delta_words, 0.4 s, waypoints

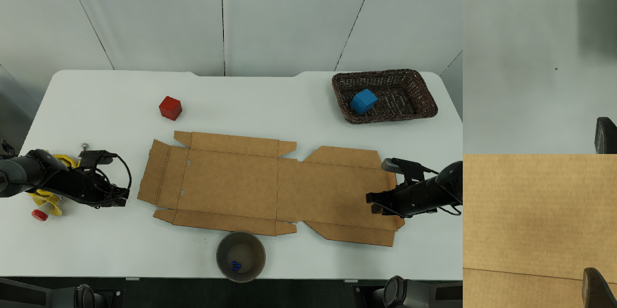R 374 682 221, -18 98 10, 98 19 -9, 21. L -282 670 237, 33 94 6, 94 -32 -12, 11. Camera 750, 0 87 49, 100 0 0

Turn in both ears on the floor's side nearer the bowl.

R left 57 up 4 near 15 tipnear 3 tipleft 5 close 6 L right 56 down 6 near 16 tipnear 6 cw 2 tipright 4 close 11
